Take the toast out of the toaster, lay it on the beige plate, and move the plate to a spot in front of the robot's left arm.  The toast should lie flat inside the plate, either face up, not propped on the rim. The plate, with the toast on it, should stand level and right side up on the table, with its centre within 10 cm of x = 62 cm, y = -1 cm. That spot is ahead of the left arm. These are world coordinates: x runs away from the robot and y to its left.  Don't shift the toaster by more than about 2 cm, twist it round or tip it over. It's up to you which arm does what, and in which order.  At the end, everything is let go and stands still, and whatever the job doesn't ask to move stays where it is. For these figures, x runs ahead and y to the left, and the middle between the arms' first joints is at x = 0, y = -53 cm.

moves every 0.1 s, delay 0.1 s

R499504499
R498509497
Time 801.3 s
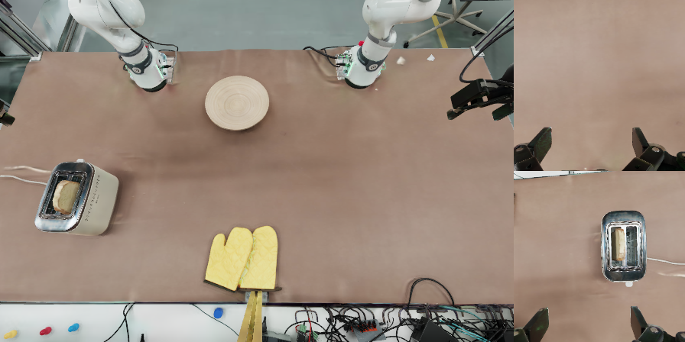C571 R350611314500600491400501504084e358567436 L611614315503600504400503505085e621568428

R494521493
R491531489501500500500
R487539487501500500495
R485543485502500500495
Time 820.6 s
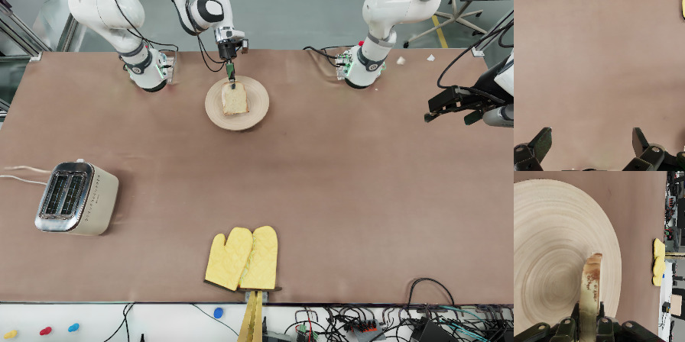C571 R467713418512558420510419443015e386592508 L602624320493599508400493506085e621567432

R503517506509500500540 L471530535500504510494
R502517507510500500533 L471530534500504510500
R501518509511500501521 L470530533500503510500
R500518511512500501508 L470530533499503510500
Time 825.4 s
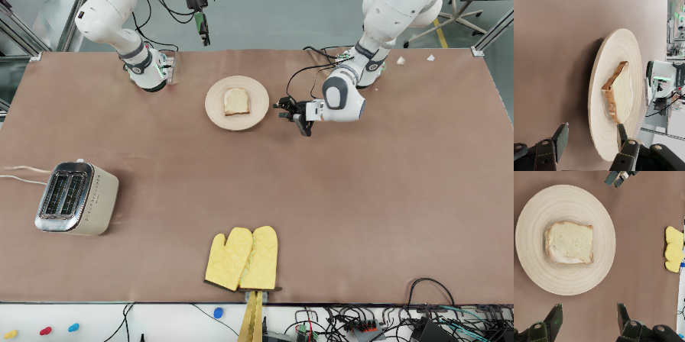C571 R445671436511578438511437423059e324580484 L514717393421550536453414519054e602579411

R498505502 L491503502499499503500
R498504502 L492501501
R499504502 L493500500
R499503501 L494499500
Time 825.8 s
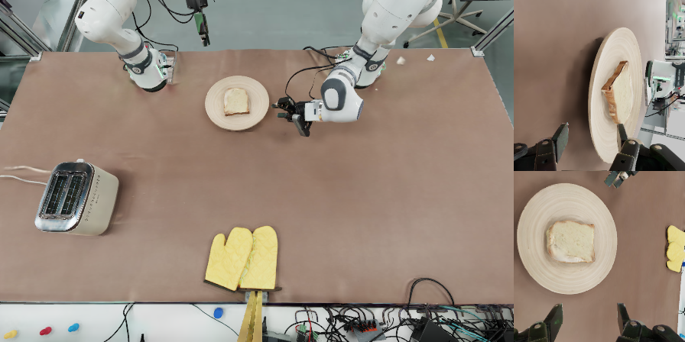C571 R444672436511578439512438423059e324580484 L513718394421549536454413519054e602580409

R500503501 L494499500
R500503501 L494499500
R500503501 L494499500
R500503501 L494499500
R500503501 L495499501
R500503501 L496500501
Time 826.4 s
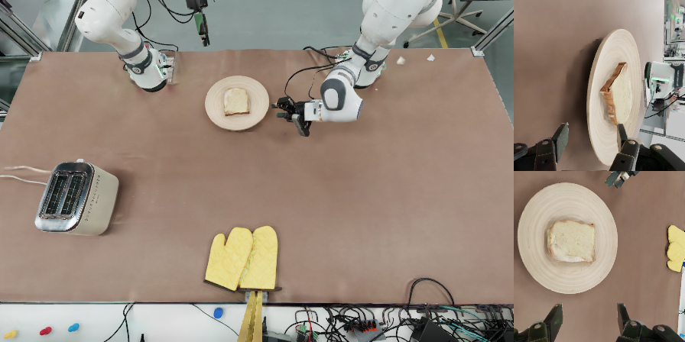C571 R444672436511578439512438423059e324580484 L512718394420549535455413519054e601580409

R500502501 L498500500
R500502501
R501502501
R501502501
R501502501
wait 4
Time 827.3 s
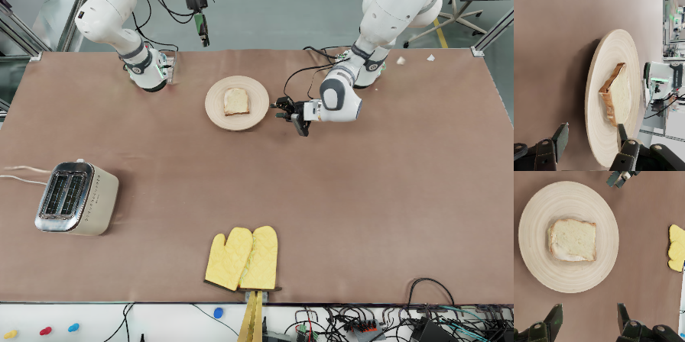C571 R444673436510579439513438422059e324579484 L511718394420549535456413519054e601580409

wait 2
R502499500
R502498500
R502498500 L497502501
R502498500 L494504503
R502498500 L487510506
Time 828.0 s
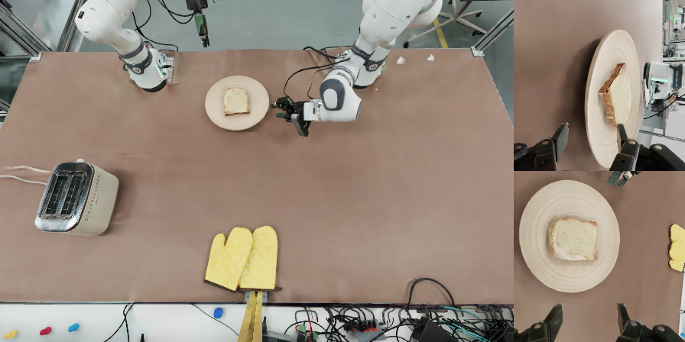C571 R444673436510579439513438422059e324579484 L511718394419548534456412519054e601581409

R502498500 L481514508
R502499500 L477518510
L476520510
L482516507
